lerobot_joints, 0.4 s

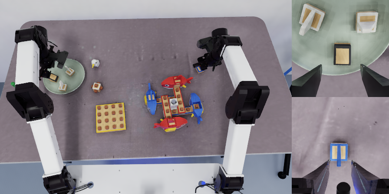R joints 0 136 123 -62 -5 -19, 524 -285 58, 24 9 -97, 34 -94 0, 30. L joints 11 144 145 -86 -10 112, 481 434 78, 1 17 -99, -99 16 1, 55. Camera 2 5 866, 41 -1 -91, 0 -100 1
{"right_j1.pos": -0.5, "right_j2.pos": 135.9, "right_j3.pos": 123.3, "right_j4.pos": -62.0, "right_j5.pos": -4.6, "right_j6.pos": -18.9, "right_grip.pos": 34, "left_j1.pos": 11.4, "left_j2.pos": 144.3, "left_j3.pos": 144.6, "left_j4.pos": -85.9, "left_j5.pos": -9.5, "left_j6.pos": 111.6, "left_grip.pos": 62}

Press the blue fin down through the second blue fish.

{"right_j1.pos": -0.2, "right_j2.pos": 137.4, "right_j3.pos": 121.8, "right_j4.pos": -58.9, "right_j5.pos": -4.6, "right_j6.pos": -18.9, "right_grip.pos": 0, "left_j1.pos": 11.4, "left_j2.pos": 144.3, "left_j3.pos": 144.6, "left_j4.pos": -85.9, "left_j5.pos": -9.5, "left_j6.pos": 111.6, "left_grip.pos": 63}
